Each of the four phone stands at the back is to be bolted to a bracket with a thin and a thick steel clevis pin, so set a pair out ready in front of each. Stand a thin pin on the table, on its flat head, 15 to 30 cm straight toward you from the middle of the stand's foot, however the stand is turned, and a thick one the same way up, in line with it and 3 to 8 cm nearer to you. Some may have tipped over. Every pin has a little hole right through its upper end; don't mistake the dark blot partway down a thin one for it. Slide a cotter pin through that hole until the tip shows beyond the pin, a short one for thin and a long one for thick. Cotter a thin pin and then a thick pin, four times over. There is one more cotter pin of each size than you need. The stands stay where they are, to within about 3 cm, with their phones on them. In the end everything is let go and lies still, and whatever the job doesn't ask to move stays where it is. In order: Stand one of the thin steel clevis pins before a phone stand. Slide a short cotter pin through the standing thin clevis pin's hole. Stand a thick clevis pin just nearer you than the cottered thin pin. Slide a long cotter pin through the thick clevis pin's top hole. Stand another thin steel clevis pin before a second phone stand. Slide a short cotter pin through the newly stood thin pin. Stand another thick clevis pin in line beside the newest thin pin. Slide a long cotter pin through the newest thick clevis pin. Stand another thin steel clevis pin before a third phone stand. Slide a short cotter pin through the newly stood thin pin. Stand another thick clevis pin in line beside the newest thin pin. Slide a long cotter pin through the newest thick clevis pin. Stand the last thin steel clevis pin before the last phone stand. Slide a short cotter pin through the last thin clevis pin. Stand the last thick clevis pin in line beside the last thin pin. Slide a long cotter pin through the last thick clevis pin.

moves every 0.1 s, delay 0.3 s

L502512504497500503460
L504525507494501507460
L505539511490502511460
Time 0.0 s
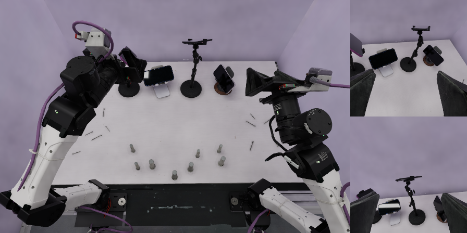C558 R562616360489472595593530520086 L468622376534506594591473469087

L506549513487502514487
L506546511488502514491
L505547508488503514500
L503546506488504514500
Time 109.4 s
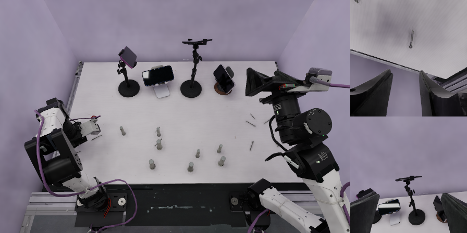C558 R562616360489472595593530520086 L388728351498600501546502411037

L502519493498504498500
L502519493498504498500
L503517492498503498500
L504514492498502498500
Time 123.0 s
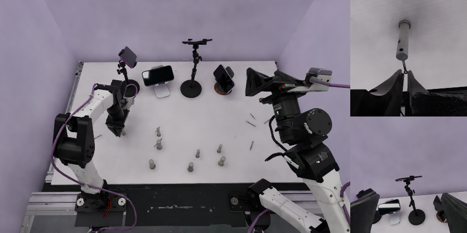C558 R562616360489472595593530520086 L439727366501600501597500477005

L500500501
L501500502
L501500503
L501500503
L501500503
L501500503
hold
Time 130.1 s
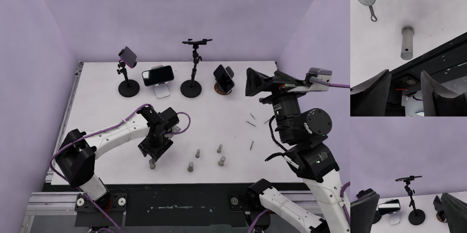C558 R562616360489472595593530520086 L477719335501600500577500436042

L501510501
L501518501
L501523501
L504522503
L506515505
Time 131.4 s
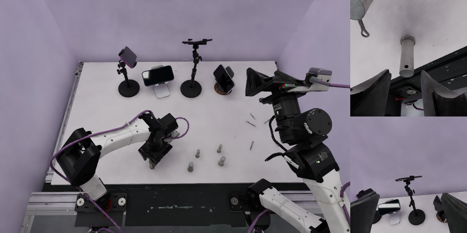C558 R562616360489472595593530520086 L477727334501600501577500436042

L503506502
L502506501
L501505501
L501505501
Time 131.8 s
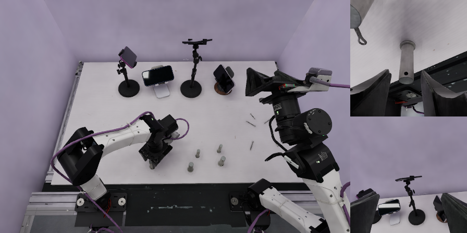C558 R562616360489472595593530520086 L477729335501600501577499436042

L501505500
L501503500
hold
hold
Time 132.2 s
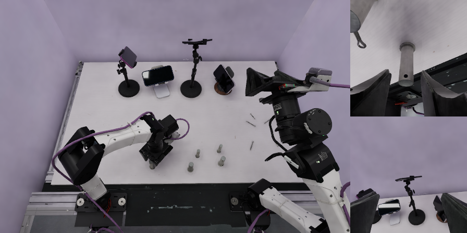C558 R562616360489472595593530520086 L477730335501600500577500436042

hold
hold
L500500500500501501460
L500500500500501501460
L500500500499501500472
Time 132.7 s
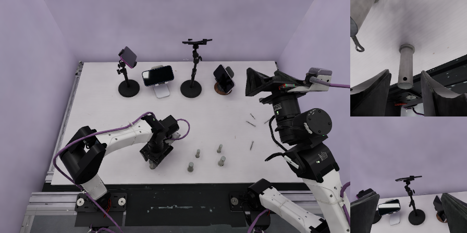C558 R562616360489472595593530520086 L477731335501600500577500436042

L500500500499500500482
L500500500499500500482
L500500501500500500482
L494493505500498500490
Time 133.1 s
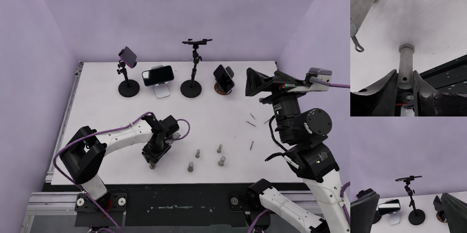C558 R562616360489472595593530520086 L477731335501600500577500436019

L488486509500496500490
L476486517500492500490
L466485524500488500490
L465485525501488499490
L464486524502488499490
L464486523502488499490
L461488523502486499490
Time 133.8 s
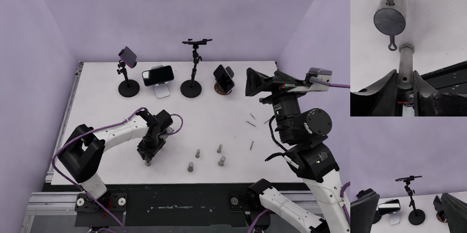C558 R562616360489472595593530520086 L471731340499600499583500445019

L459490524501485499490
L459490524502486499490
L463490523502487499490
L475491516502492500490
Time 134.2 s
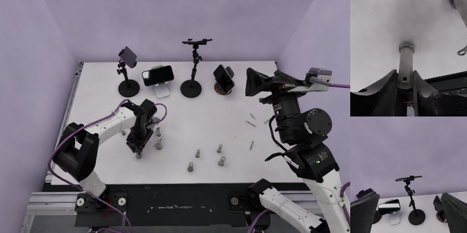C558 R562616360489472595593530520086 L460730348500600499591500459019

L479492516502494500490
L482493515501496500490
L480494516501495499490
L481493515502495499490
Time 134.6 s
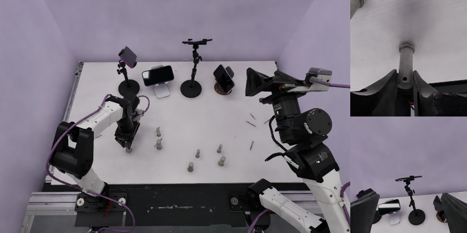C558 R562616360489472595593530520086 L449729354500600499596500474019

L485493512502497499490
L491492510
L494495509
L495497508502499500490
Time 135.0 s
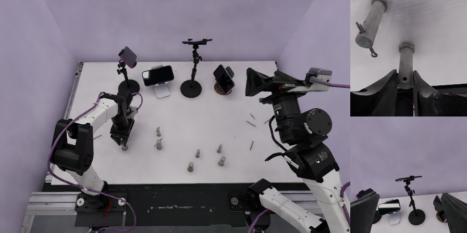C558 R562616360489472595593530520086 L444730357500600498598500480019

L494500509
L493501509503498500490
L493502510503499499490
L495501508503499499490
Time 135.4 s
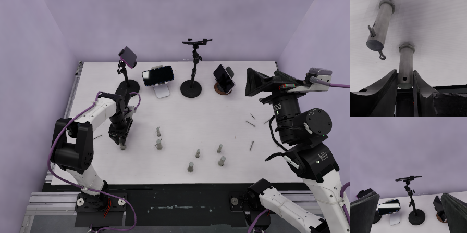C558 R562616360489472595593530520086 L442731358500600497598500481019

L495501508503499500490
L495501508503500500490
L495501508503500500490
L495501508503500500490
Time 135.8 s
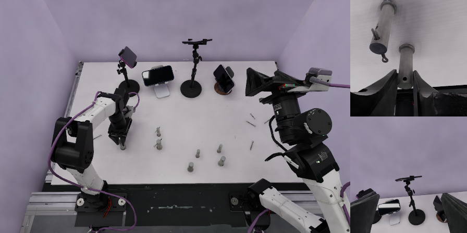C558 R562616360489472595593530520086 L442731358501600497598498482019

L495501508503500500490
L496501508503500501490
L496501507503500501490
L497501506503500501490
L498501506503500501490
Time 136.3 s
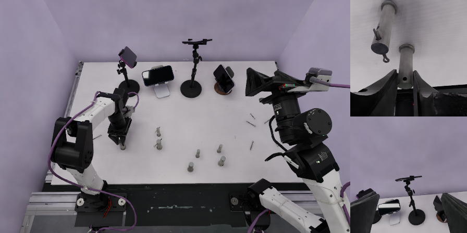C558 R562616360489472595593530520086 L442731358502600497598498482019

L498501506503500501490
L498501505503500501490
L498501505503500501490
L498501505503500501490
L498501505503500501490
L499501505503500501490
L499501505503500501490
L499501505
L499501505
L499501505
L499501505503500501525
L499501505503500501525
L499501505502500501523
L500499494
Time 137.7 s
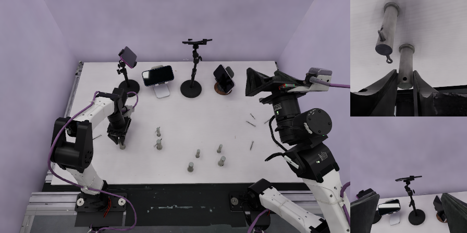C558 R562616360489472595593530520086 L441731359502600497598498482020

L501499488495500500500
L502498488495500499500
L502498489496500499500
L502486490496500499500
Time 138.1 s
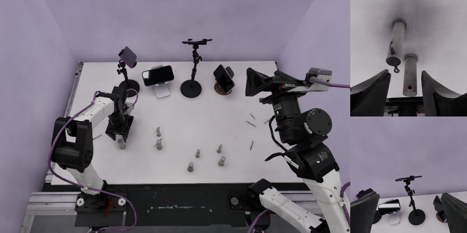C558 R562616360489472595593530520086 L440732363500600504598501482043

L502473492497500499500
L498469496498492499500
L495466504502485499500
L491473507503478499500
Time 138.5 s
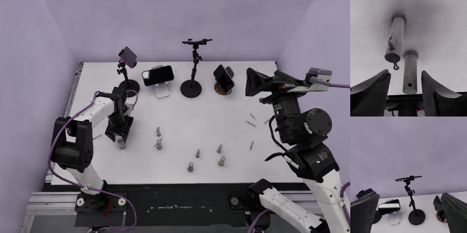C558 R562616360489472595593530520086 L440731361499600500598501482043

L488479507502473499500
L488484508502471499500
L489486510503470499500
L489488511503470499500
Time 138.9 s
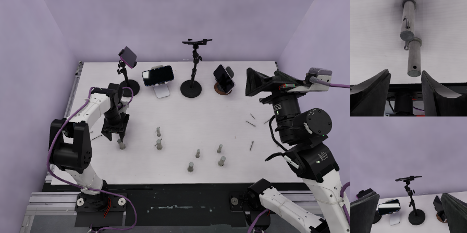C558 R562616360489472595593530520086 L437725360499600498600501493043

L490489512503470499500
L490490512503469499500
L491491512503469499500
L491492512503469500500
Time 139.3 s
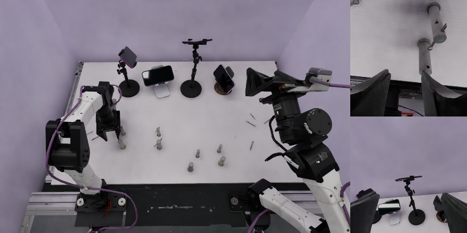C558 R562616360489472595593530520086 L433724361499600498598501520043

L491492512503469500500
L491492513503469500500
L490492513503469500500
L490493513503469499500
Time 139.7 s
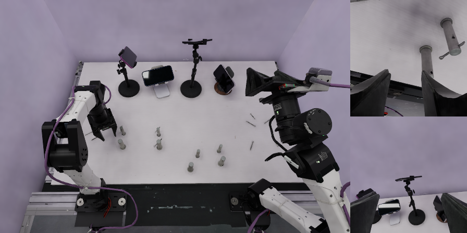C558 R562616360489472595593530520086 L429723362500600498589501547043

L490493513503469499500
L489494513503469499500
L489495514502469500500
L490496514502469500500
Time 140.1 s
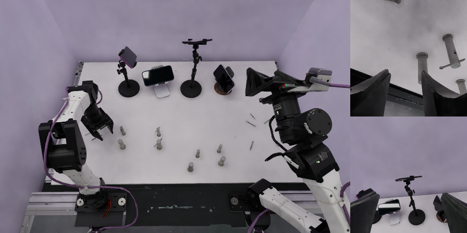C558 R562616360489472595593530520086 L425723364500600498572501569043

L490497514502469500500
L489497514503468500500
L488498514503468500500
L488500514503468500500
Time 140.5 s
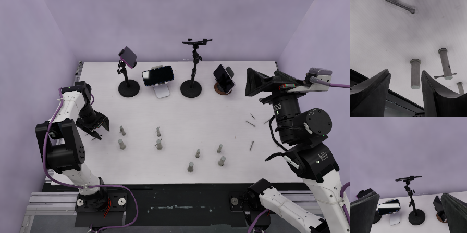C558 R562616360489472595593530520086 L421723365500600498551502586043

L489502514503469500500
L490505514503469500500
L490508513503469500500
L491511511502468499500
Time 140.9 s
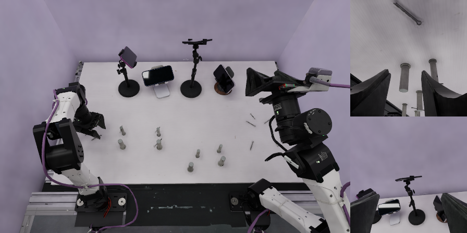C558 R562616360489472595593530520086 L418723366500600498525502597043

L491513510502468499500
L492514510502468499500
L493515510502468500500
L494516510502468500500
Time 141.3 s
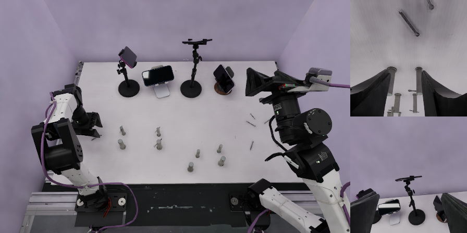C558 R562616360489472595593530520086 L415725368500600499498501600043

L495516510502469500500
L495513509502475500500
L496511508502481500500
L496510508503485500500
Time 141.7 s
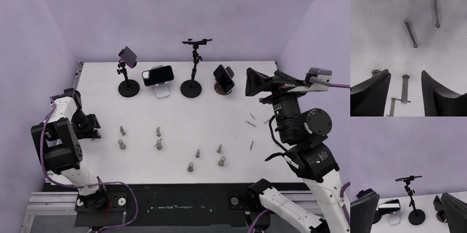C558 R562616360489472595593530520086 L413730368500600498471501596043

L497510507502488500500
L498511506502489500500
L498510506502489500500
L498509505502491500500
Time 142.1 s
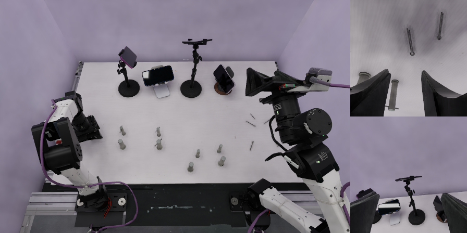C558 R562616360489472595593530520086 L413733369500600499455501589043

L498506505502493500500
L499503506502495500500
L499502505501496499500
L499502504501497499500
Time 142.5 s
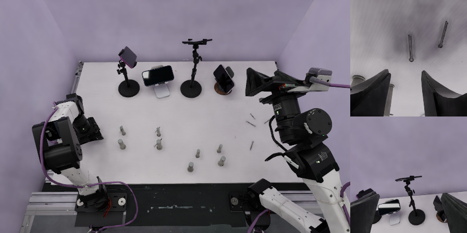C558 R562616360489472595593530520086 L413736369500600499449501586043

L499501503
L499500503
L500499502
L500500502
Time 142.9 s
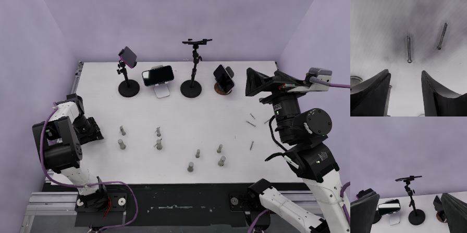C558 R562616360489472595593530520086 L412736370500600500447500585043

hold
hold
hold
hold
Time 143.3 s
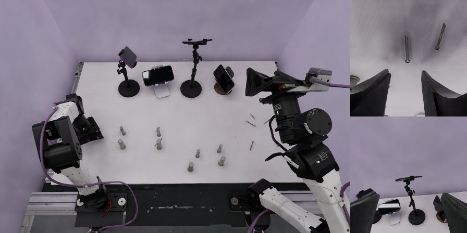C558 R562616360489472595593530520086 L412736371500600501446500584043

L499504500500500501474
L499508500500500501474
L499511499500500501481
L499512499
L498511499
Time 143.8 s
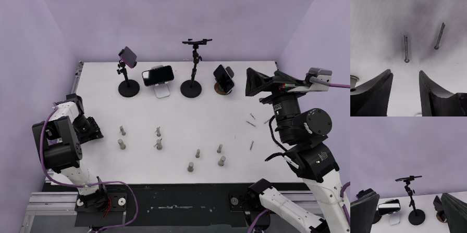C558 R562616360489472595593530520086 L412737371500600501446499584028

L497510501
L497510500
L497508500
L498505500
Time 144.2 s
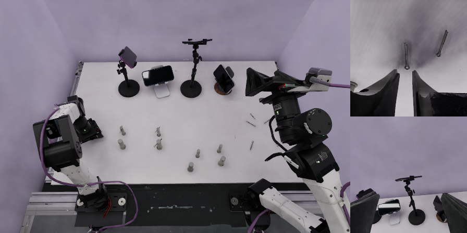C558 R562616360489472595593530520086 L412740371500600501446500584018

L498503499
L499504498
L499504498
L499503498
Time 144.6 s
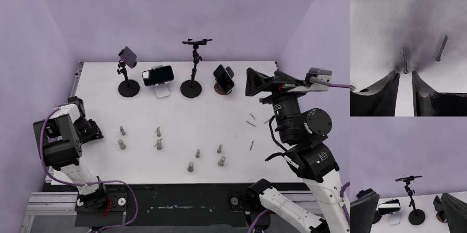C558 R562616360489472595593530520086 L412741371500600501445499584018

L499503498
L499503498
L499503498
L499503498
L499503498
L499503498
L499503498
L499503498499501501483
L499503498499501501483
L499503498499501501490
L500503497498501501495
L500503497498501501495
L500503496498501501495
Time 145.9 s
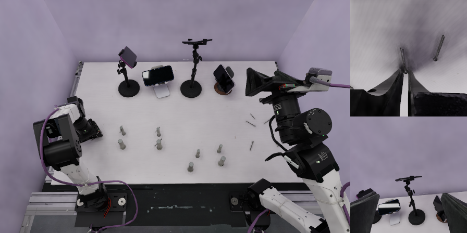C558 R562616360489472595593530520086 L412741372500600502445498584006

L500495497498505501495
L500486496498510501495
L501480495498517501495
L502473493498523501495
L504469495500527500495
L505467496502529500495
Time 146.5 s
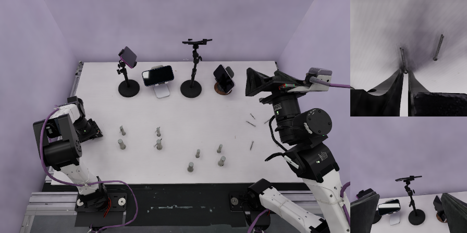C558 R562616360489472595593530520086 L412741371500600501449499586006

L507467495503530500495
L509466494504530500495
L510467494505531500495
L510469494505531500495
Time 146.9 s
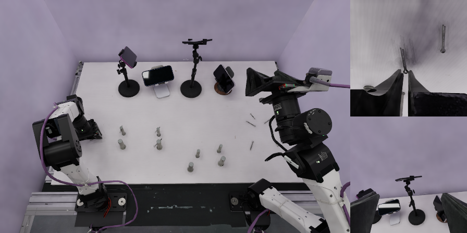C558 R562616360489472595593530520086 L412738367500600497469503595006

L511471494505531500495
L511474493504531500495
L511475493504531500495
L511477492504531500495
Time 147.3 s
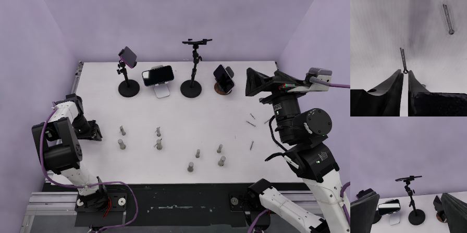C558 R562616360489472595593530520086 L414734364500600497495503600006

L511479491504531499495
L511480490504531499495
L512482488504530499495
L513484486503531499495
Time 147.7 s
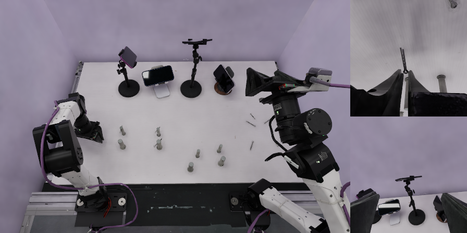C558 R562616360489472595593530520086 L417732361500600497523503597006

L514486486503531499495
L513487486503531499495
L513487486503530499495
L512487487503530499495
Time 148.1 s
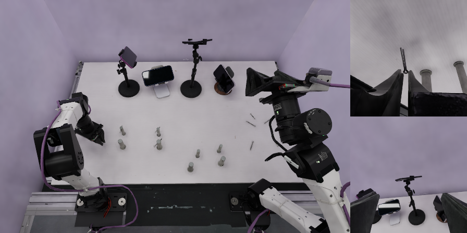C558 R562616360489472595593530520086 L420730357499600498549502587006

L512487488503530499495
L512488487503530498495
L512489486502530498495
L512489486503530498495
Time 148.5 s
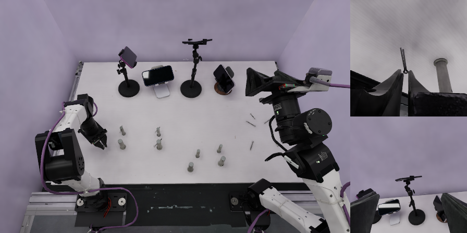C558 R562616360489472595593530520086 L423730353499600498571502570006

L513489486503530498495
L514489486503530498495
L514489486503530498495
L514489486503529498495
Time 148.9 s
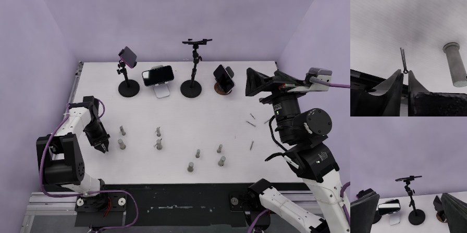C558 R562616360489472595593530520086 L426730349499600498588502548006

L514490485503529498495
L514490485502529498495
L515490487502528498495
L516490489502525498495
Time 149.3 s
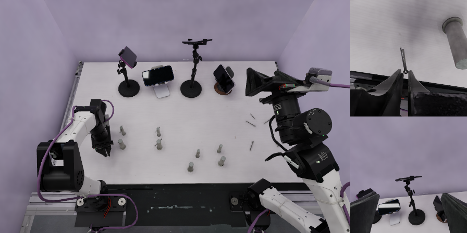C558 R562616360489472595593530520086 L429729344499600499598501522006

L514491491502521497495
L511491497502515497495
L509491502502510497495
L509491507502508497495
